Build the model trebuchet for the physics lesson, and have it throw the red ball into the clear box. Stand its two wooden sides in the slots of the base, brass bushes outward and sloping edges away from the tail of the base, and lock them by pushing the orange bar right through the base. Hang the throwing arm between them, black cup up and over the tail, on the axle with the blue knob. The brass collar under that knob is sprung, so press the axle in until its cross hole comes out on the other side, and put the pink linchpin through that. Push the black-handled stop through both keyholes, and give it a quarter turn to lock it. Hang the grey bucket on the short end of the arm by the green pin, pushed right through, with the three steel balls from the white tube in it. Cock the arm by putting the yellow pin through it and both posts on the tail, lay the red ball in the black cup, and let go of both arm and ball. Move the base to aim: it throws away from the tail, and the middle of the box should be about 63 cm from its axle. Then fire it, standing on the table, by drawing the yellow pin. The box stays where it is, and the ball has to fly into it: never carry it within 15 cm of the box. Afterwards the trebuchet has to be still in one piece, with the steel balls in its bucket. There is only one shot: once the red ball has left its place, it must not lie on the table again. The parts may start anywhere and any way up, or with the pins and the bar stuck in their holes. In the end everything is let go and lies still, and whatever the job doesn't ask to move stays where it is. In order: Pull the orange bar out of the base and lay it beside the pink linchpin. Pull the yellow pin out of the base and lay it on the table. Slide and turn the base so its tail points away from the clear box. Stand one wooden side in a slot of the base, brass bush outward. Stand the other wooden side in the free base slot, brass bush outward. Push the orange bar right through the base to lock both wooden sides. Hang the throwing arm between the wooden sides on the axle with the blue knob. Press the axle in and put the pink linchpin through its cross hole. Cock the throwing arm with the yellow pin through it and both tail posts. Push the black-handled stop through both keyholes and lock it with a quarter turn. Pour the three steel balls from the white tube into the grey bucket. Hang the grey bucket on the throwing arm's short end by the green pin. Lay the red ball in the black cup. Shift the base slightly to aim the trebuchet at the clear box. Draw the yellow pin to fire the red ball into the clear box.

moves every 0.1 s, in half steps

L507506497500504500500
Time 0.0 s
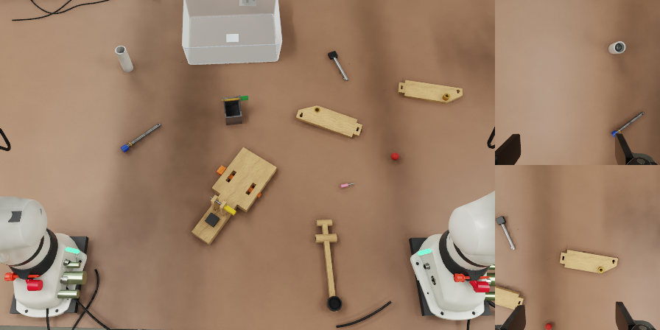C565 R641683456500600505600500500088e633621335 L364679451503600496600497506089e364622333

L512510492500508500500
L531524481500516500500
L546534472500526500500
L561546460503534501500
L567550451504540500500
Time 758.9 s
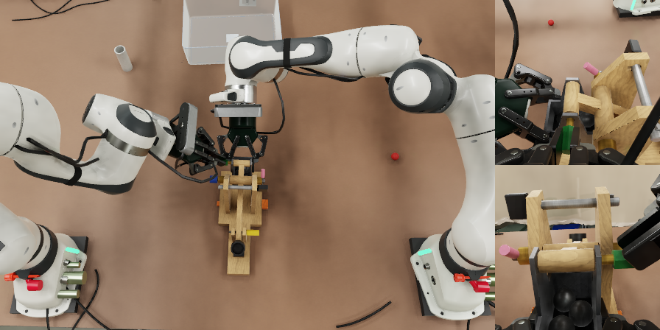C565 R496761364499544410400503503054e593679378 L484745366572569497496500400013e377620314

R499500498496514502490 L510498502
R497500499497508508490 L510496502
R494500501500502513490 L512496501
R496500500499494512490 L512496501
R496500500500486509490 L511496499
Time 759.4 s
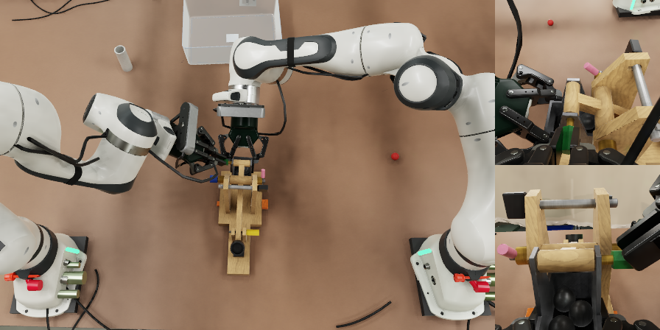C565 R495761364495544410400499506054e595678378 L484745366572569496495500400013e377620314

R500500500498484501490 L513496499
R504500498497480493490 L512498497
R504500498497490493490 L513498499
R501500497495502494490 L511498499
R501500497496504495490 L512498501
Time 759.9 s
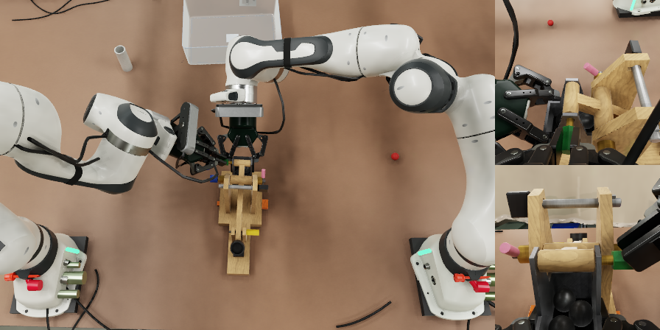C565 R496761365498545411400500502054e593678377 L484745366572569496495500400013e378620314

R501500497494504496490 L512498501
L512498501
L507498501
hold
hold
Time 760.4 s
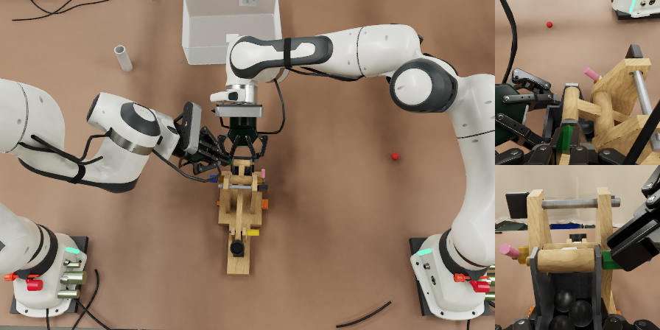C565 R496761364498544410400501503054e594678378 L486745366573569495495499400013e379620316

L496498502
L494498501
L494498501
L494498501
L494498501
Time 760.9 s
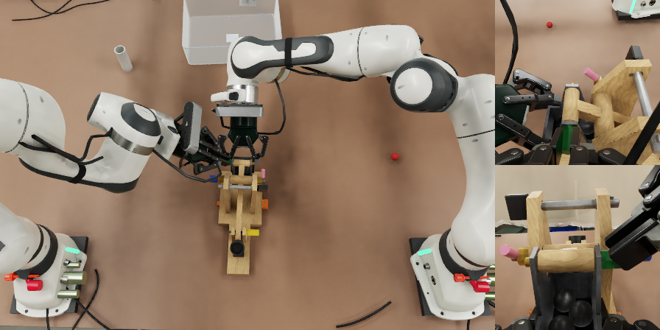C565 R496761364497543410400501504054e594679378 L486745366573569495495499400013e379620316

L494498501
L494498501
L494498501
L494498501
L494498501
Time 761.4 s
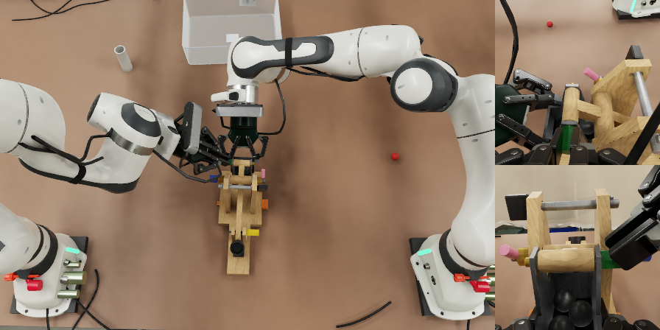C565 R496761364497542409400501504054e594679378 L486745366572569496495499400013e379620316

L494498501
R500500500502498499516 L494498501500498500516
R500500500502498499516 L494498501500498500516
R500502500502498499516 L496498500500498500516
R497504504503500501511 L498502492499502498507
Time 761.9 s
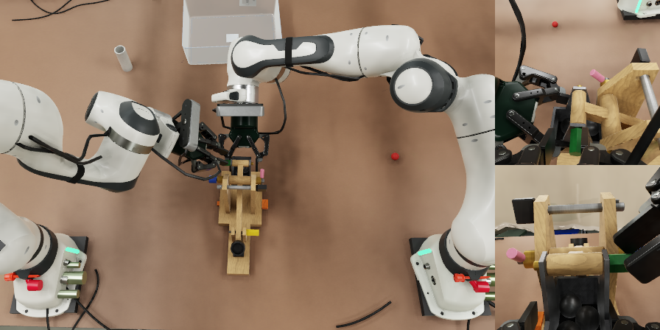C565 R497760364498541409400502503069e594680378 L485743367572569498497500400030e378620315

R493506503 L500508487
R493508503 L502508486
R494508501 L506506489
R494508501 L508504489
R495508503 L507502492
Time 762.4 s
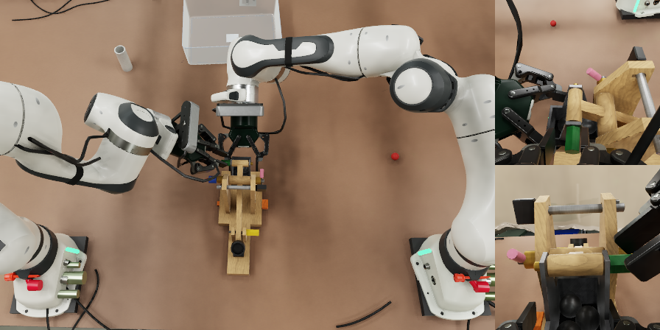C565 R496760364498542409400502503070e594680378 L485744366572569497497499400030e378620314

R495508503 L506504495
R497508504 L504504498
R499506503 L503504501
R503504501 L501504502
R503504501 L501504502
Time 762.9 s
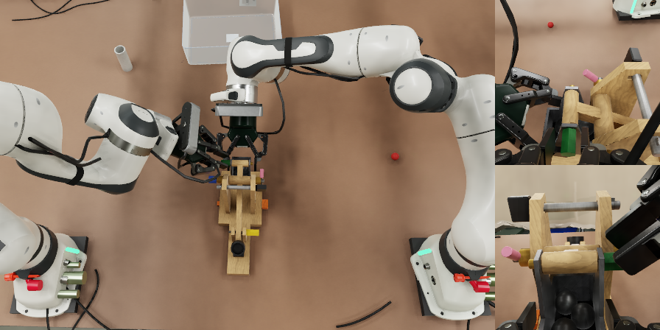C565 R495760364497542409400501504070e594680378 L486744365573569496496499400030e378620314

R504504500 L502502504
R504504498 L502502504
R504502498 L502500504
L502498504
L504498503
L504498503
L504498503
L504498503
hold
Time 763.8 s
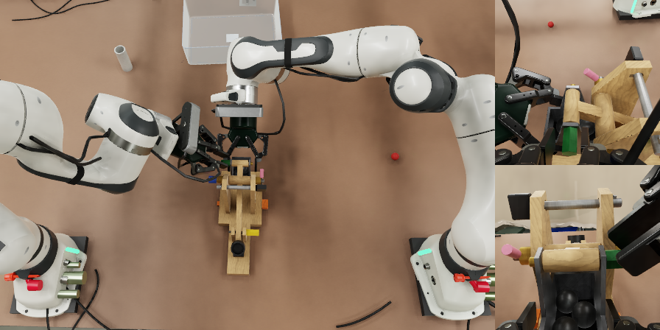C565 R496761364497543410400501504070e594680378 L486744366573569496496499400030e378620315

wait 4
R501496506 L496496500
R501494513 L491490500
R502486528 L478478501
R504478542 L467466500
R512466563500502500500 L454444506496498502500
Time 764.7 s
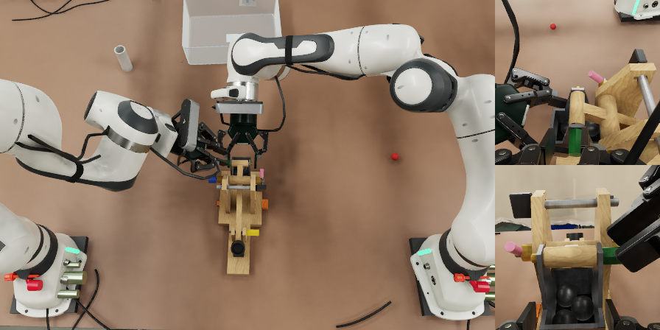C565 R496760367496544410400501505070e594679378 L485743368573568497496499400030e377620314

R521454577499504498500 L442428508493498503500
R519460564 L446434503493496503500
R528456564499506498500 L443436511489494505500
R537456564498510496500 L445442519486492507500
R541454563498510496500 L444446526483492510500
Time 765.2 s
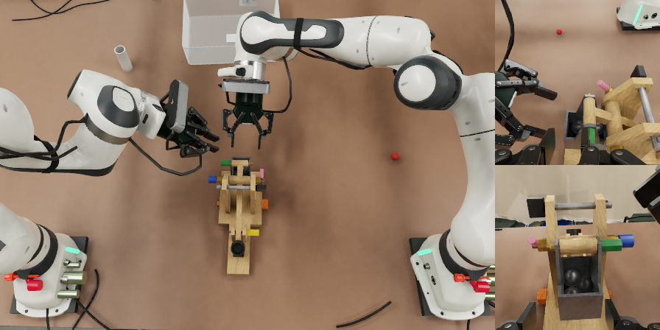C565 R499754380491547412400499509070e597678379 L480731372573569495498495400030e370619306

R553450566500514496500 L443452538480488514500
R558450563500518496500 L441458543478484515500
R564448561500520496500 L442460550477482517500
R549460539498516496500 L457470536482486513500
R547464535499518498500 L453474537482486517500
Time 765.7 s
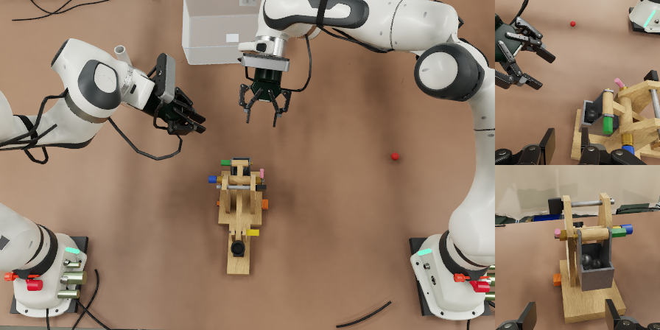C565 R509747394484551415402499518070e607671381 L472724382568573493506484401030e367619304

R547470535502520499500 L447478538481484520500
R554470541504524498500 L436478548478480524500
R545474530500520500500 L446480536483484519500
R552476531502520499500 L442482536485482520500
R557480531504520500500 L436482532484480523500
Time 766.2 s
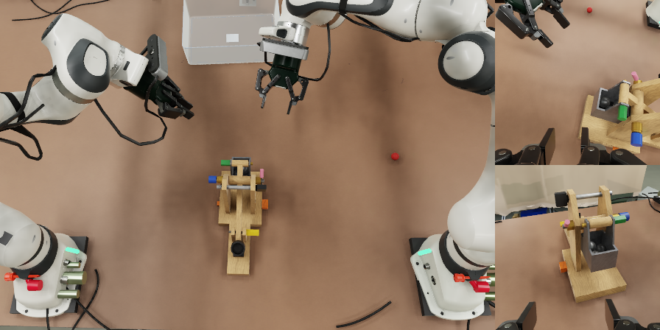C565 R520744403476555420404500529070e616663380 L463722390562578491517476405030e367619304

R564482536505522502500 L427480537483478526500
R549482525504518503500 L439482526486482522500
R558484524505520502500 L434482529488480521500
R561486522507520501500 L429486527488478526500
R569488525509522500500 L418486532487476528500
